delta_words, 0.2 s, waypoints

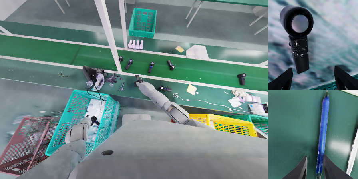R 56 899 395, -8 93 37, 98 1 20, 24. L -535 1141 -64, -1 100 0, 57 1 82, 61. Base. Camera 919, 1 94 33, 100 -1 0

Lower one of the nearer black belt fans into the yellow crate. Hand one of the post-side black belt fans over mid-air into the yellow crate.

R right 4 away 2 tipaway 0 open 1 L right 0 open 1 B500500500
